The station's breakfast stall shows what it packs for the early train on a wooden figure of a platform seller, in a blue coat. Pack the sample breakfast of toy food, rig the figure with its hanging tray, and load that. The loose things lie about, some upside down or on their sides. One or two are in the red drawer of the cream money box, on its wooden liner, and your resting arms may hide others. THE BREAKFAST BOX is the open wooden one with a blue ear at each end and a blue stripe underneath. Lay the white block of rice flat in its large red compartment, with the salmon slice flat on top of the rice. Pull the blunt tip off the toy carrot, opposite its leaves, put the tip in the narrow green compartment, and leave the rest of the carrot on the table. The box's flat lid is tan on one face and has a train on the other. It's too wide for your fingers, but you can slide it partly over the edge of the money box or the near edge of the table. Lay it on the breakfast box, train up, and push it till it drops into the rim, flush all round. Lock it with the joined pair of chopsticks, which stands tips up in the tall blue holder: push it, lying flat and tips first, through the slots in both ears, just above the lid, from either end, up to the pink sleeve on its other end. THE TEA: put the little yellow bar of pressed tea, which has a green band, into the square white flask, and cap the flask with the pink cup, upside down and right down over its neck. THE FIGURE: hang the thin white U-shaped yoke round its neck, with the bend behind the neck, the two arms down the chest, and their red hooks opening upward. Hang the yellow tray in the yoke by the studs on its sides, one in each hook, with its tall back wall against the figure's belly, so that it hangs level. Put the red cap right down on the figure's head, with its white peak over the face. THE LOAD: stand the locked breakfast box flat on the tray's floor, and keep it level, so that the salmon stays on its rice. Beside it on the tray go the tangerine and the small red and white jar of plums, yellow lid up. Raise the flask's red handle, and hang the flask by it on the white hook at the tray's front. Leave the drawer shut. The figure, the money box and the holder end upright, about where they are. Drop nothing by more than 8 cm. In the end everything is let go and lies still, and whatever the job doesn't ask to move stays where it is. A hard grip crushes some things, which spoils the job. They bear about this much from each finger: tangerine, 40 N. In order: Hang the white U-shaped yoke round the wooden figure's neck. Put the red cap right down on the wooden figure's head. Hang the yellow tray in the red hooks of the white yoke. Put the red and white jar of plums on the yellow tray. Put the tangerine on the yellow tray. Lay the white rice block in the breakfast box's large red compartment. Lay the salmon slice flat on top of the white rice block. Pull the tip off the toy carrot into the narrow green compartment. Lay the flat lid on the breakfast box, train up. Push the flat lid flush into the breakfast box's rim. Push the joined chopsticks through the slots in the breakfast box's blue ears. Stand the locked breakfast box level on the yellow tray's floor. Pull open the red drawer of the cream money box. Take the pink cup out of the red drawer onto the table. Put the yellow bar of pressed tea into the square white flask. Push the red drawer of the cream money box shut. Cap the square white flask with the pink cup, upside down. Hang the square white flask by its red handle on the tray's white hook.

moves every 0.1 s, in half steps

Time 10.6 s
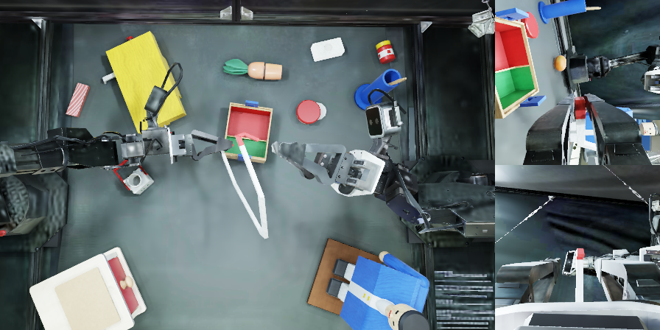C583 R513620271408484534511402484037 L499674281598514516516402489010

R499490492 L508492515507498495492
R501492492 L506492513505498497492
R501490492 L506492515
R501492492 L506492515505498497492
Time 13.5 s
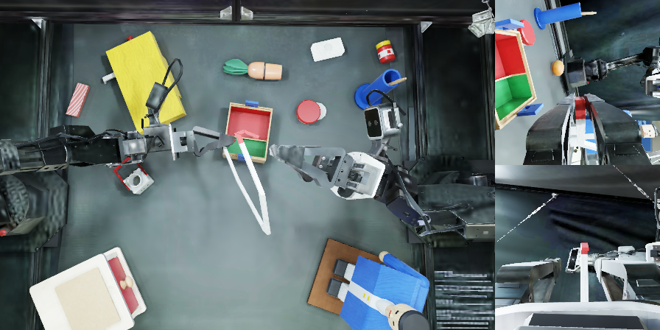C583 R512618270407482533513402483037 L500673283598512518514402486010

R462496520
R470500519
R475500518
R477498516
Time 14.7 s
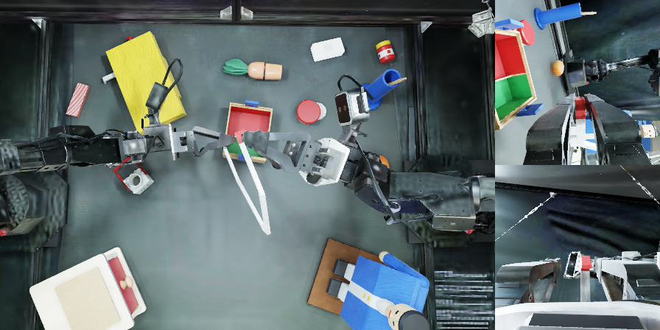C583 R501616274407482533513402483037 L500673283598512518514402486010

R499502508
R499504508
R499502508498502500464
R499502508498502500464
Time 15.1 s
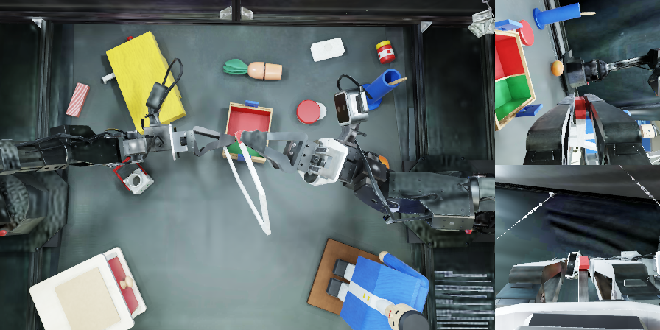C583 R501617274407483533512402484016 L500672283598511518514402486010

R501500508498502502478
R503496509500502502492 L496508497
R503494509500502502492 L496508497
R503492509499502504492 L496508499
R503494507 L496508497
R503494507 L496508497
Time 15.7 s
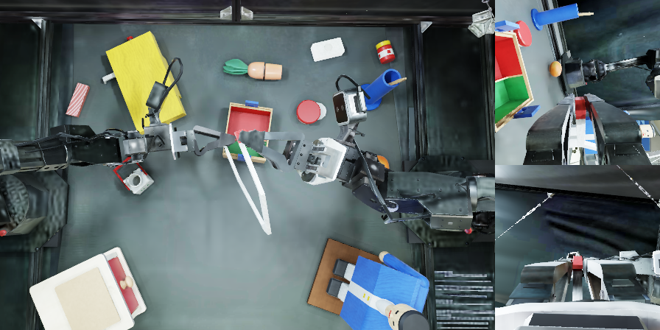C583 R501617274407483533512402484010 L501671283598511518513402486010

R503494509 L496508497
R503494507 L496508497
R503494507 L496506497
R503494507 L496506497
R503494507 L498506498
R503494507 L498504498
R503494507 L498504498
R503494507 L498504498
R503494507 L498504500
R503494507 L498504498
R503494505 L498504500
R503494505 L498504500
R501496504 L498504498
R501496504 L500504498500500502518
R504496503 L498506500500500502518
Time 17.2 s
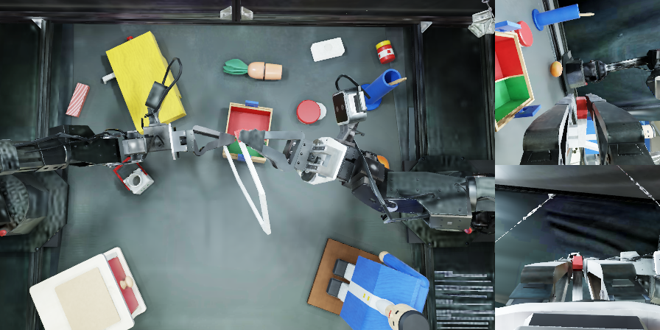C583 R501617275407482533513402485010 L500672283598512518514402486019

R502496502 L500504498500502502513
L503498496
hold
L502496498
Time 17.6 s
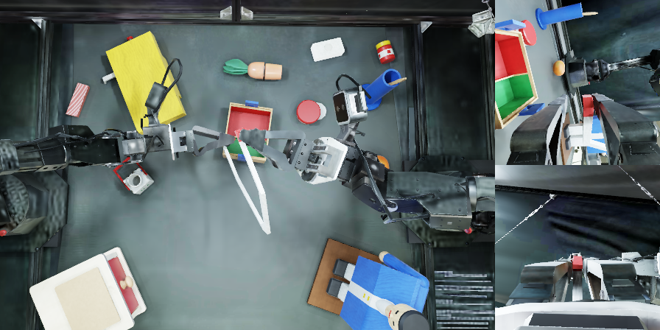C583 R501617275407482533513402484010 L500673283598513518515402486026

L502496498
L502496498
L502496498
L502496498
L502494500
L502496500
L502494498
L502494500
R502498502 L504494501
L502494500
L502494500
R502498502 L502494500
L502494500
L502494498
L502494500
L502494498
L502494502
L502494500
L502494502
L502494500
L502494500
L502496500
L502494500
L502496500
L502496500
L502494500
L492494499
L484494497
L457492491
L433490489
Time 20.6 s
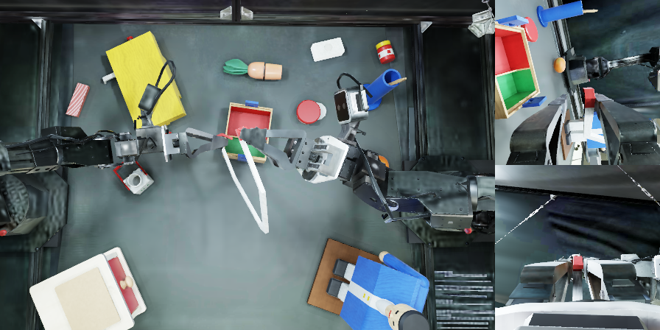C583 R501616275408482534513402484010 L495672281598513517515402486026

L462472461519510495500
L503458432540522492500
R513502496504496490491 L548448405554532491507
R526506490509490481491 L576438395561536488507
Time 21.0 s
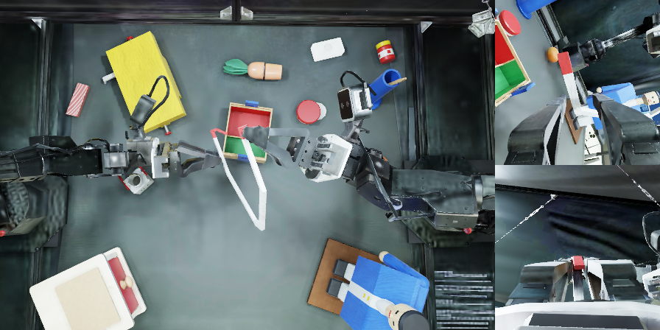C583 R503615275407483532512402482010 L496668271599508507511408461030

R548508482516480466492 L592432398563538484508
R563514476520474453492 L598432399563538484500
R571516463523472447492 L596436400561538486506
R572522455523472445492 L596436398561536486500
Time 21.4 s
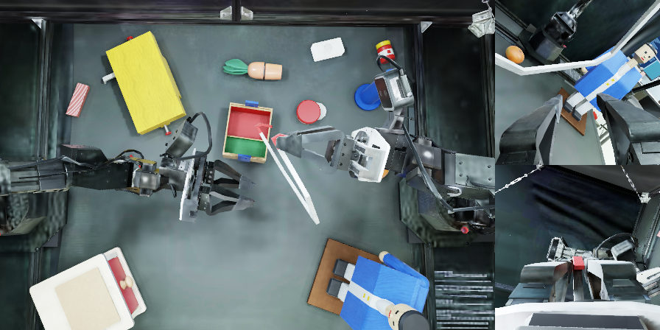C583 R514614271402504518491405469010 L512659254599504486493430429038

R567520438523472445492 L596436400563536486506
R563512427521470447492 L596434398563536486500
R554512404521470449492 L596432398563538486506
R550512383521470449492 L594432398563538486500
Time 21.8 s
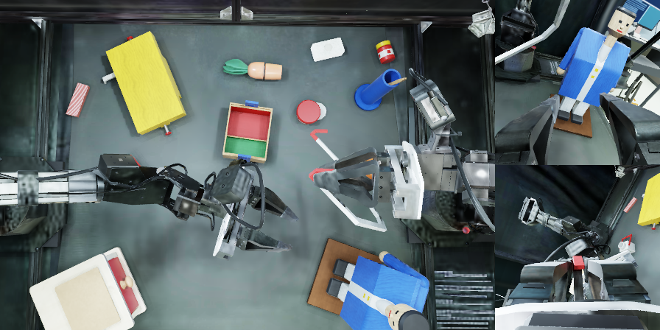C583 R526615258405532505469417454010 L528651238594509466471462412045

R546510370524470451492 L587432403559534485506
R544510369524472451492 L580434408555532485500
R544512369524472451492 L560442431541524486500
R542514369525474449492 L541452450528518488500
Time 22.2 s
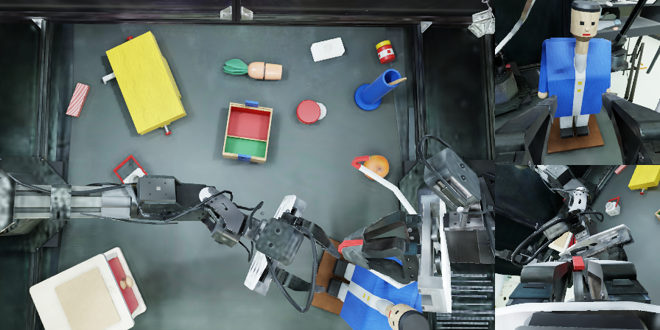C583 R535615236418557495458434437010 L540646224587517453454490412049

R542518367525474449492 L523462473513510492500
R542518367527474450492 L511466484505504493500
R531530373527474450492 L506470491501502494500
R520542380527474448492 L504468490499502494500
